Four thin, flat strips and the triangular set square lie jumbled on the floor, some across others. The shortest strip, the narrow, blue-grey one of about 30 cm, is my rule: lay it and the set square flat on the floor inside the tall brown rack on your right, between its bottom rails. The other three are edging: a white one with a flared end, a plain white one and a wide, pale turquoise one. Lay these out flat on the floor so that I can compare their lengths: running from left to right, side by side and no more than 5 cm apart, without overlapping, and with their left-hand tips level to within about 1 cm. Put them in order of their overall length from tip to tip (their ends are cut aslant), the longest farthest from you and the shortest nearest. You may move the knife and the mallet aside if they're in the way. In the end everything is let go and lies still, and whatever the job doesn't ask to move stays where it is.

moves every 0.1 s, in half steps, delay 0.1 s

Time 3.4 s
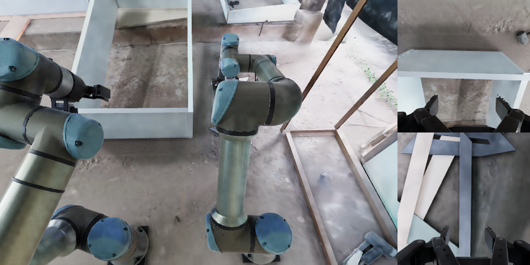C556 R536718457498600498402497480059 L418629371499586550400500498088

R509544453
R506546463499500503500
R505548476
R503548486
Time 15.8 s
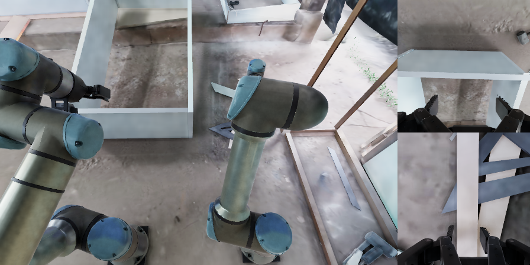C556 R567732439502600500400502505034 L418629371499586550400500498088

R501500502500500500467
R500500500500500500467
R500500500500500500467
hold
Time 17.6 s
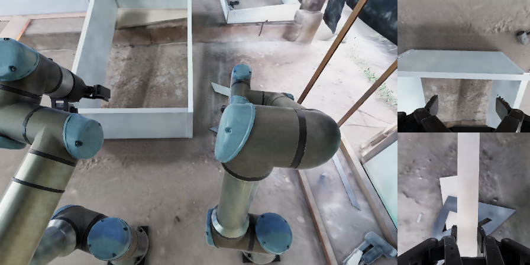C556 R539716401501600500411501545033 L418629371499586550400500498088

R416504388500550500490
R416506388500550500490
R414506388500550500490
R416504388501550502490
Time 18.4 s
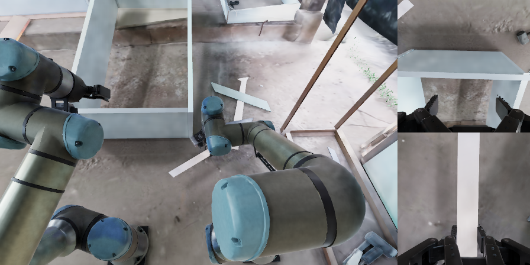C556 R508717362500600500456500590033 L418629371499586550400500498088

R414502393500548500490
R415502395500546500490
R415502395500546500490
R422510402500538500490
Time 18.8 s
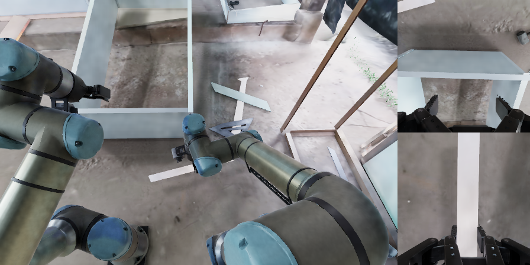C556 R495717345500600500481500598033 L418629371499586550400500498088

R427516409500530500490
R438526424500518500490
R446534432500512500490
R464546450
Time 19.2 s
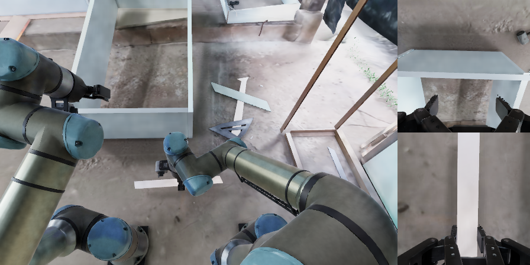C556 R482722330500600500496500600033 L418629371499586550400500498088

R473552461
R488552481
R494546490
R500532496
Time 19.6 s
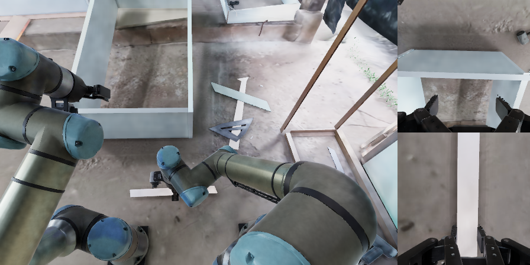C556 R479729326500600500496500600033 L418629371499586550400500498088

R500522496
R500510496
R501506497
hold
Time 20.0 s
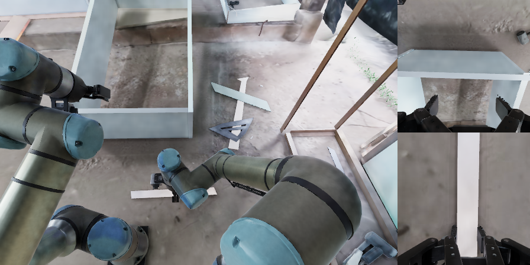C556 R479732326500600500496500600033 L418629371499586550400500498088

hold
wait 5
R500498500500502500516
R500498500500502500516
R500484500500500500516
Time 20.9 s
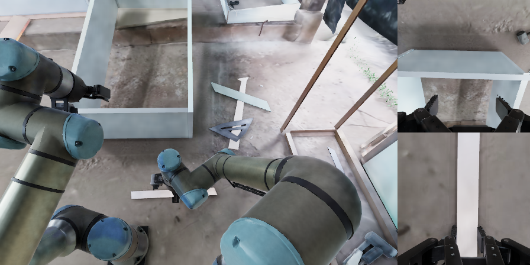C556 R479732326500600500497500600037 L418629371499586550400500498088

R500470500500500500511
R507450512
R515442520
R534442544
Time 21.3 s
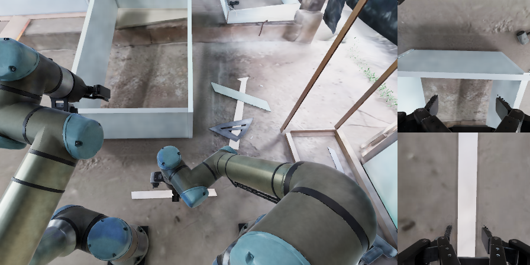C556 R481725327500600500497500600049 L418629371499586550400500498088

R549450560
R570464586500496500500
R581474596
R590486606500494500500
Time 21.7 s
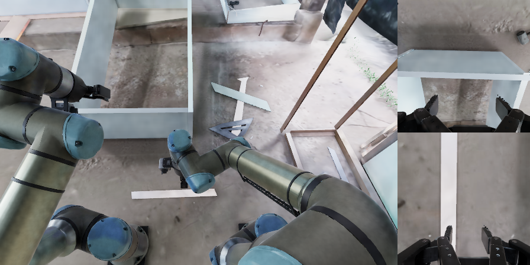C556 R492718340500600500495500600049 L418629371499586550400500498088

R590492608501494502500
R591494609500492500500
R591494609500494500500
R592490611500494500500
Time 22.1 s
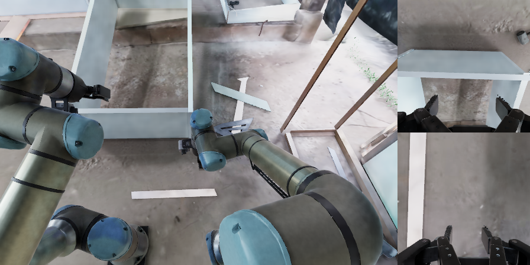C556 R508717360500600500491500600049 L418629371499586550400500498088

R592490611500494500500
R591484614500494500500
R591482614500494500500
R591476614
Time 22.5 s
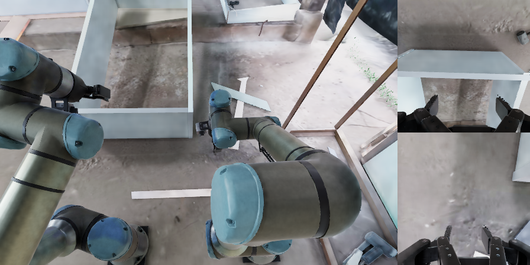C556 R527714383500600500487500599049 L418629371499586550400500498088

R589474615
R587472611
R586474607
R579478595
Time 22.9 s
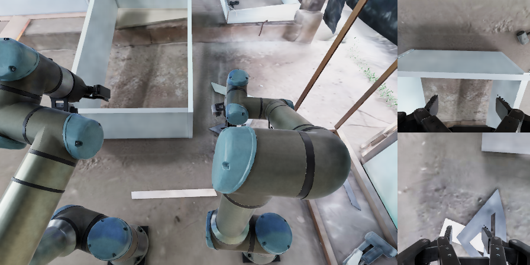C556 R541710400500600500486500599049 L418629371499586550400500498088

R570482586
R559486569
R551488559
R538490545
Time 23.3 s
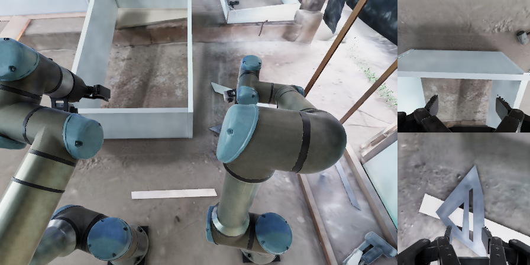C556 R552707414500600500486500599049 L418629371499586550400500498088

R531492537
R517496519
R508498508
hold
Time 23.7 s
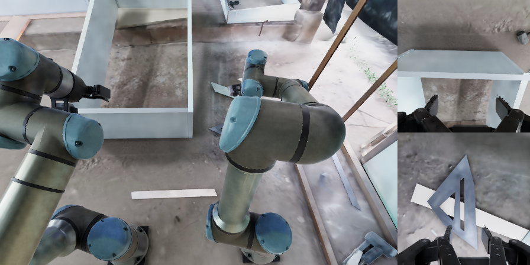C556 R556706418500600500486500599049 L418629371499586550400500498088

hold
R494518500502500499521
R487536499501500497521
R474566496499500498520
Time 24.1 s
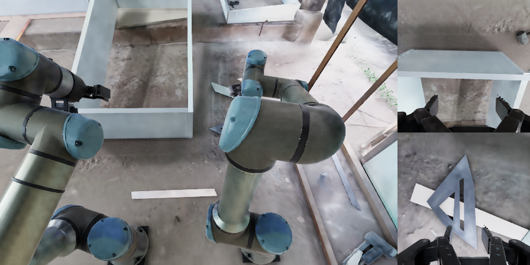C556 R555709418500600501486499599061 L418629371499586550400500498088

R469578493498500496508
R469586493
R474582494
R483572496
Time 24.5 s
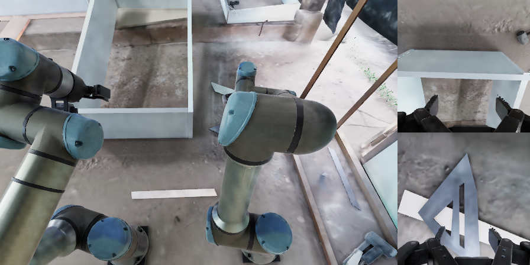C556 R550725417502600500486500599069 L418629371499586550400500498088

R490564496
R497548497
R497538497
R497520499
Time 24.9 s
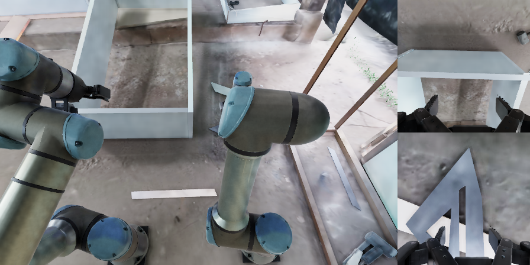C556 R549733417502600500486500599069 L418629371499586550400500498088

R497510499
hold
hold
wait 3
R500500500500500500460
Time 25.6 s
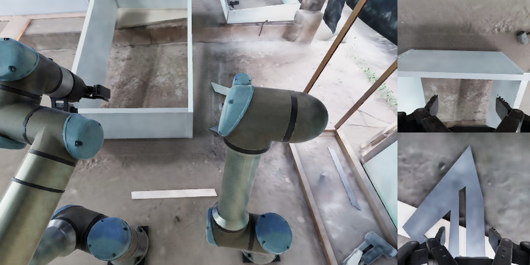C556 R549733417502600500486500599069 L418629371499586550400500498088

R500500500500500500460
R500500500500500500460
R500500500500500500460
R500500500500500500460
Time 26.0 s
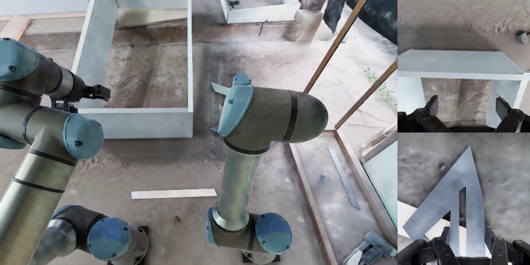C556 R549733417502600500486500599057 L418629371499586550400500498088

R500500500500500500460
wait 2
R500484500
R502470499
R508442494
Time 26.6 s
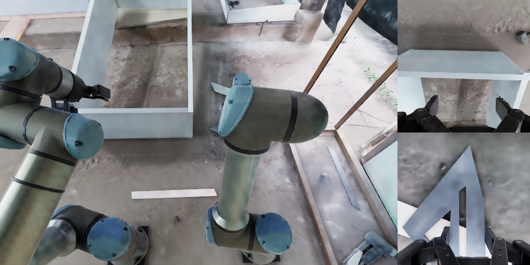C556 R549732417502600499486501599057 L418629371499586550400500498088

R515426489
R536424468502506499490
R551434451502512499490
R574456424500528500490
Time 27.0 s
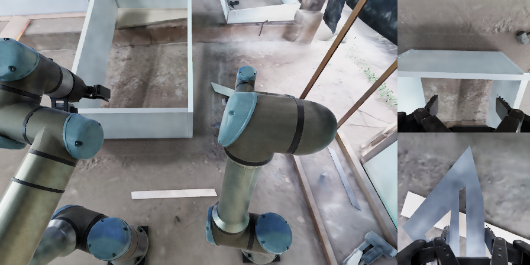C556 R554720411502600500489500599057 L418629371499586550400500498088

R587470412500540500490
R596486404500554500490
R595492406502560499490
R597498410502564499490
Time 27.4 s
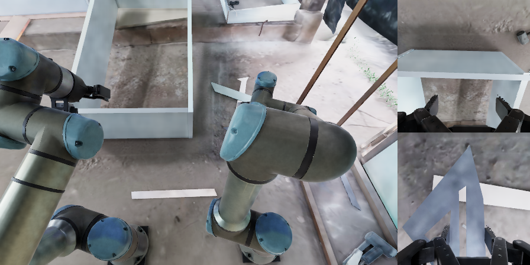C556 R572716393502600499524501597057 L418629371499586550400500498088

R598498412503564501490
R600498417501564502490
R602496418501564502490
R606498426500564500490
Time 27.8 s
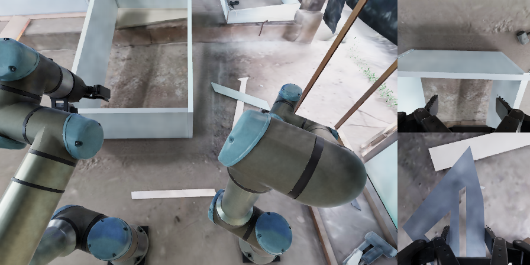C556 R588716379501600499556501583057 L418629371499586550400500498088

R609498429502564499490
R612498436502562499490
R615496437502562499490
R616496441500562500490
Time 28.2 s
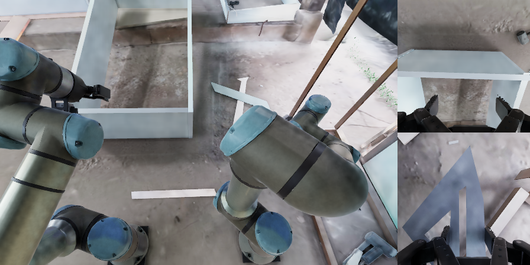C556 R611716365501600499587500550057 L418629371499586550400500498088

R616496441500564500490
R620494444500562500490
R618494444502560499490
R611494449502548499490
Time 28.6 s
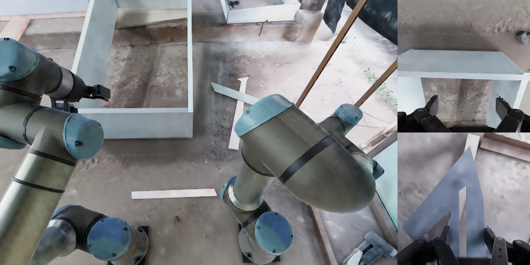C556 R629716356500600499598500518057 L418629371499586550400500498088

R604496454502538499490
R590496462500522500490
R577496466500516500490
R556496474500506500490
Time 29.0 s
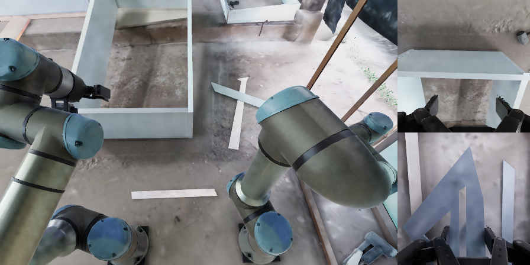C556 R646715349500600500600500499057 L418629371499586550400500498088

R547496478
R527496491
R514496496
hold
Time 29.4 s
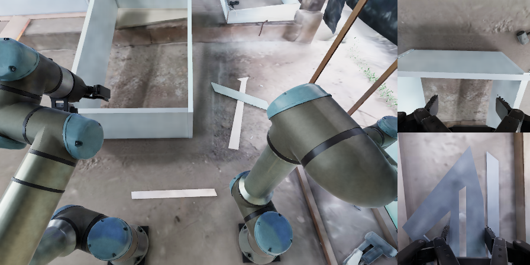C556 R651715346500600500600500498057 L418629371499586550400500498088

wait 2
R502518499
R502540499
R499564498500502500490
R499570498
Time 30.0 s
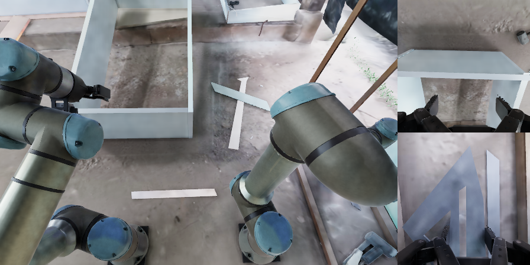C556 R652721346500600500600500498057 L418629371499586550400500498088

R497564499
R497554499
R497536499
R497528499
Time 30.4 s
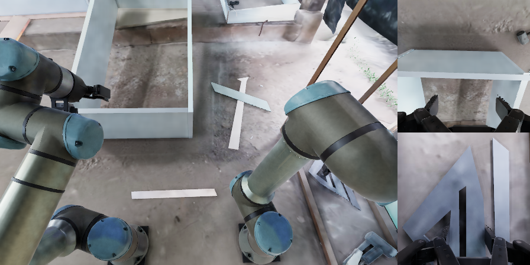C556 R652731346500600500600500497057 L418629371499586550400500498088

R500514500
R499508498
R499500498
hold
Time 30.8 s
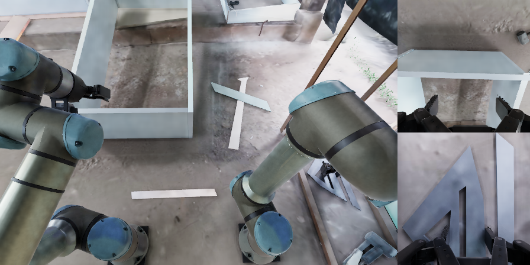C556 R652732346500600500600500497057 L418629371499586550400500498088

hold
R500498500500500500516
R500498500500500500516
R498484501500500500516
R500470500500500500512
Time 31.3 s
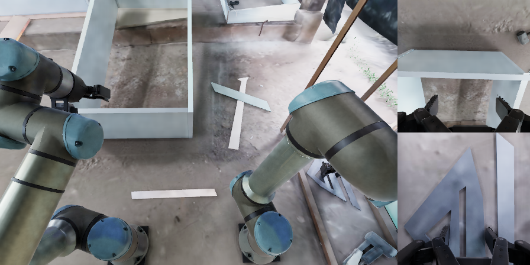C556 R652732346500600500600500497072 L418629371499586550400500498088

R490450506
R481442512
R452438526
R432444535502496499500
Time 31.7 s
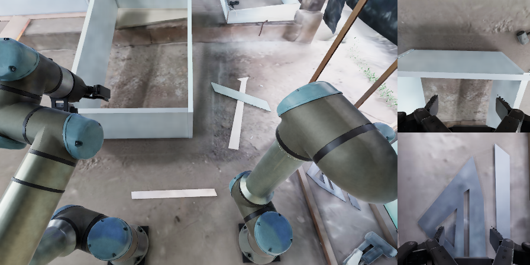C556 R648722348500600500600500497072 L418629371499586550400500498088

R400454550502490499500
R383464557500484500500
R371474565498476501500
R368480564500470500500
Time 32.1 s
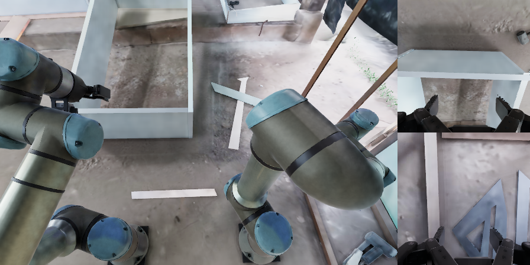C556 R628715358500600500600500506072 L418629371499586550400500498088

R372486568500466500500
R377486575500466500500
R386488584498466501500
R391486591500466500500
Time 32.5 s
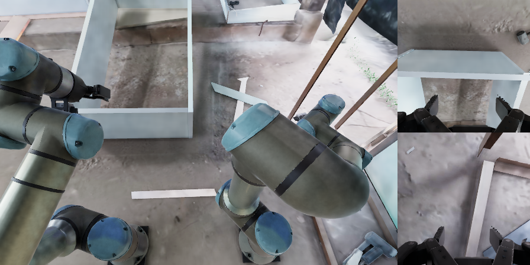C556 R606712371500600500596500527072 L418629371499586550400500498088

R396488598500466500500
R400488602500466500500
R405490611500466500500
R409490614500464500500
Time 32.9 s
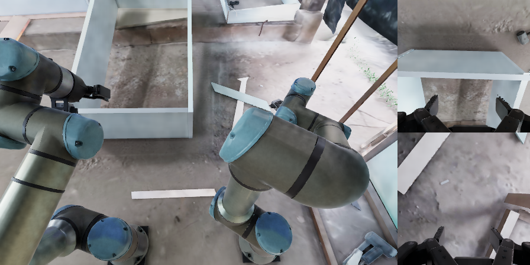C556 R588710389500600500588500548072 L418629371499586550400500498088

R414490620500464500500
R417490623500464500500
R426490630500464500500
R432492632500464500500
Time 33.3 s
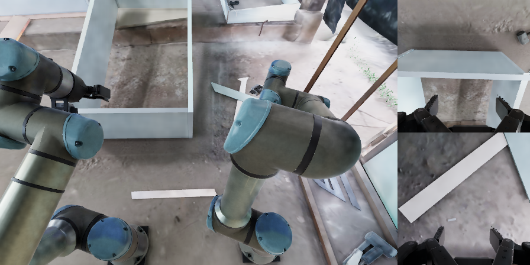C556 R573708412500600500575499566072 L418629371499586550400500498088

R443492639498464501500
R450494640498464501500
R470494642500468500500
R483498641500470500500
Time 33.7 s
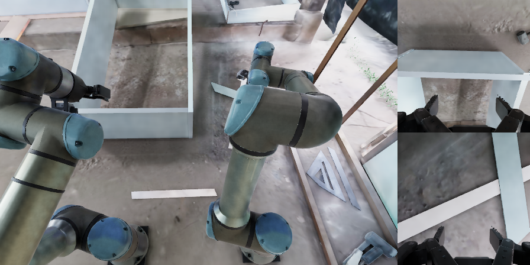C556 R564706437500600500558500581072 L418629371499586550400500498088

R503500627500478500500
R513502614498482501500
R524502590500490500500
R526504578
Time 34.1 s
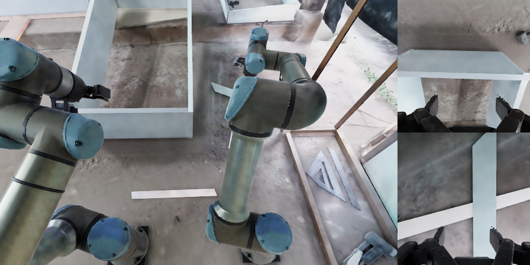C556 R565706459500600500548500588072 L418629371499586550400500498088

R525504555
R520504544
R511502521
R504504509
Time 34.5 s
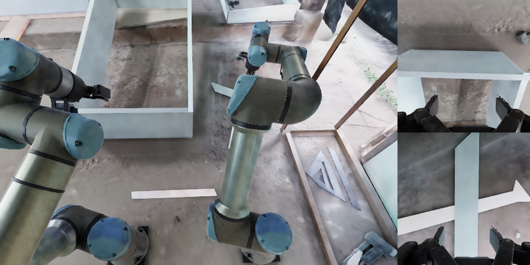C556 R569706467500600500548500588072 L418629371499586550400500498088

hold
hold
R488516507500500500516
R478530514500500500516
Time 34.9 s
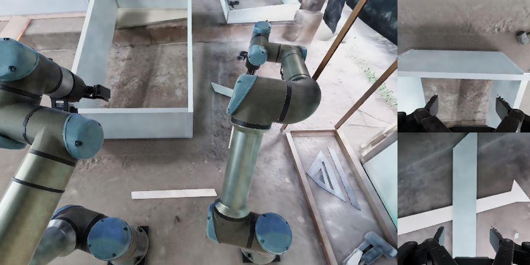C556 R568707468500600500548500588078 L418629371499586550400500498088

R457550522500500500515
R447560529
R441566531499500498500
R445564529
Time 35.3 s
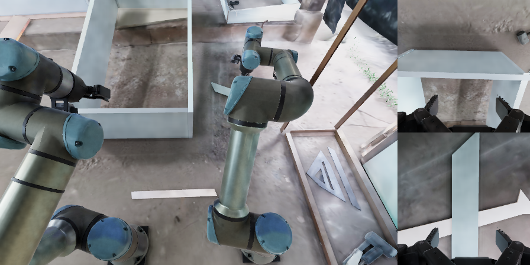C556 R559718472501600500548500588088 L418629371499586550400500498088

R455560523
R463558520499500498500
R478556514
R486556508
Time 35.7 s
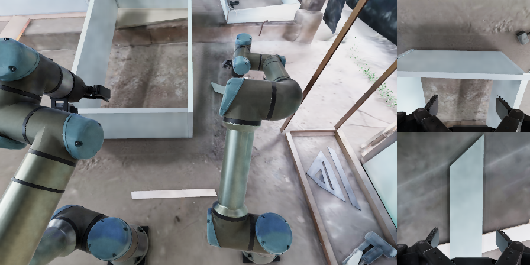C556 R553727475502600499548500588088 L418629371499586550400500498088

R494546502
R496538500
R497520499
R499510498
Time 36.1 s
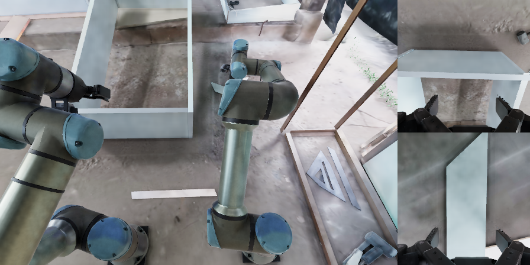C556 R553733476502600500548499588088 L418629371499586550400500498088

R499504498
hold
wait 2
R500502500500500500460
R500502500500500500460
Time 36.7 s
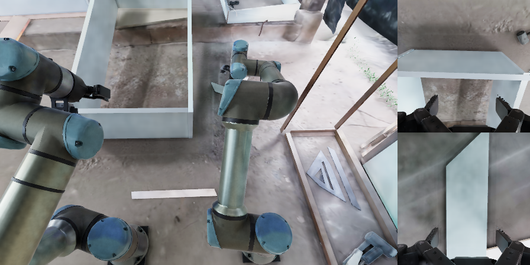C556 R553734476502600500548500588087 L418629371499586550400500498088

R500502500500500500460
R499502498500500500460
R499500498500500500460
R499500498500500500460
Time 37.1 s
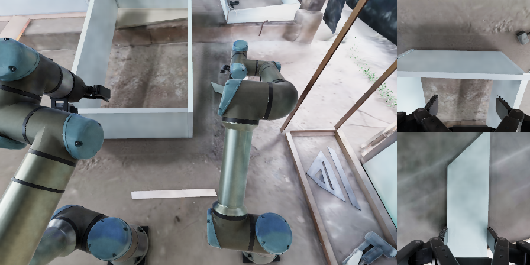C556 R553734476502600500548499588062 L418629371499586550400500498088

R499500498500500500460
hold
R499486498
R499472498
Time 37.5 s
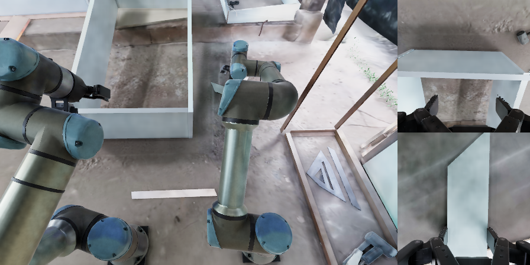C556 R553734476502600500548499588062 L418629371499586550400500498088

R497446493
R496426491
R492426466
R488436446500498500490
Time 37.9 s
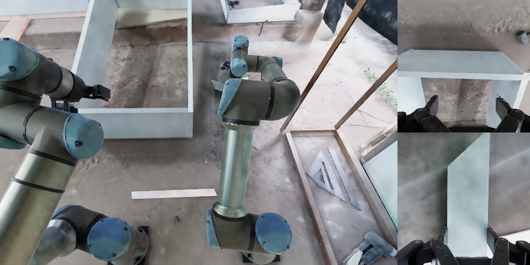C556 R552724473502600499548500588062 L418629371499586550400500498088

R480450411500494500490
R476458391502492499490
R472476366502488499490
R473484362502486499490
